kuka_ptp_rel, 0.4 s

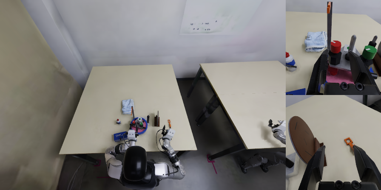R joints -4 -46 8 -29 66 10 -45, 326 -237 112, 95 -23 -22, -29 -92 -25, 46. L joints -43 34 -48 -44 -60 32 86, 312 45 181, 100 -3 -8, -3 -100 -4, 35. Camera -65 -41 1072, 62 1 -79, 0 -100 -2

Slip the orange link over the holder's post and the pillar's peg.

R: PTP_REL {A1 -17.63, A2 15.22, A3 7.18, A4 22.85, A5 -8.95, A6 2.12, A7 -20.69}
R: GRIP(46.4)
L: PTP_REL {A1 1.25, A2 -0.79, A3 2.63, A4 -0.09, A5 0.33, A6 2.25, A7 -1.59}
L: GRIP(35.8)
